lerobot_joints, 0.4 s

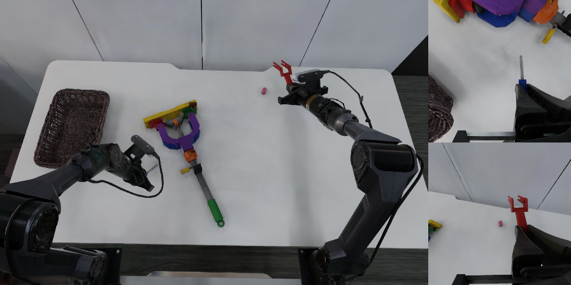R joints -4 118 -70 -52 -20 39, 546 -276 133, 81 24 -54, 28 -96 -2, 15. L joints -13 93 -38 -15 33 39, 247 217 79, 9 -16 -98, -64 -77 7, 13. Camera -9 15 903, 41 -3 -91, -1 -100 3
{"right_j1.pos": -3.5, "right_j2.pos": 118.2, "right_j3.pos": -69.6, "right_j4.pos": -52.0, "right_j5.pos": -19.6, "right_j6.pos": 38.9, "right_grip.pos": 15, "left_j1.pos": -12.8, "left_j2.pos": 93.0, "left_j3.pos": -38.4, "left_j4.pos": -15.0, "left_j5.pos": 33.2, "left_j6.pos": 39.0, "left_grip.pos": 13}

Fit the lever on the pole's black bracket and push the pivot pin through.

{"right_j1.pos": 8.4, "right_j2.pos": 100.2, "right_j3.pos": -55.4, "right_j4.pos": -49.0, "right_j5.pos": -4.3, "right_j6.pos": 46.5, "right_grip.pos": 0, "left_j1.pos": -3.0, "left_j2.pos": 105.8, "left_j3.pos": -43.6, "left_j4.pos": -47.6, "left_j5.pos": 52.3, "left_j6.pos": 94.6, "left_grip.pos": 0}
